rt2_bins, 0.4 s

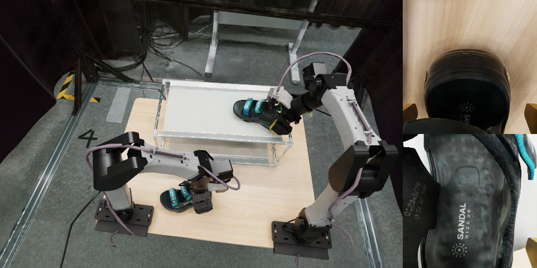R 347 -186 214, 13 48 -87, 96 -28 -1, 94. L 96 56 32, -1 0 -100, -93 -36 1, 93. Camera -182 39 904, 52 4 -85, 11 -99 3

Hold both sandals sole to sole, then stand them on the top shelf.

0 128 128 128 129 128 128 198 129 128 129 129 126 128 189
